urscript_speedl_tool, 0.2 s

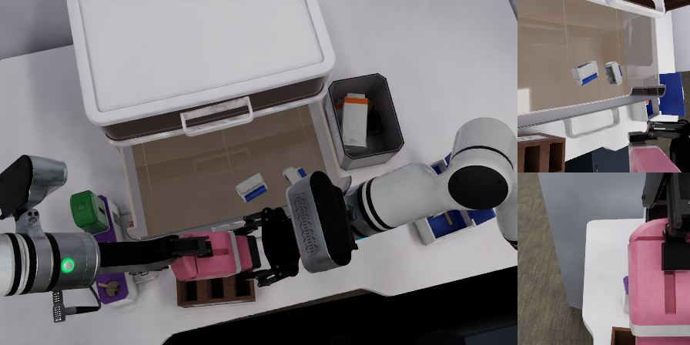R -11 736 101, -68 72 -14, -22 -1 98, 54. L -82 671 91, 70 70 14, 68 -72 14, 33. Camera 978, 0 96 28, 100 0 0

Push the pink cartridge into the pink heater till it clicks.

speedl(in_tool([-0.003, -0.001, 0.001, 0.00, 0.02, 0.01]), a=5) # right
rq_move(207) # right
speedl(in_tool([0.000, 0.000, 0.000, 0.00, 0.00, 0.00]), a=5) # left
rq_move(253) # left
